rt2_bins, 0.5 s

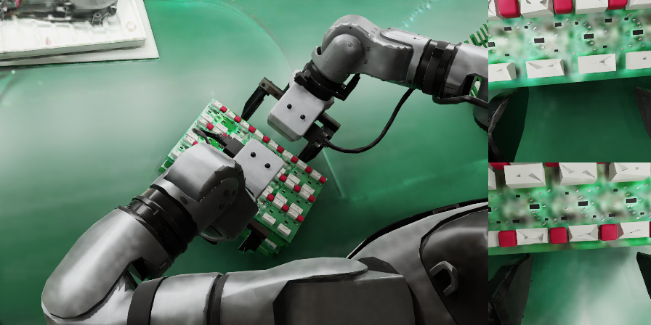R 267 -42 18, -23 34 -91, 81 59 2, 80. L 178 68 20, 19 -34 -92, -83 -56 4, 80. Camera -30 373 724, 33 -44 -84, -33 -88 33

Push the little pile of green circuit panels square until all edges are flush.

0 128 128 128 128 128 128 2 128 128 128 127 128 128 0
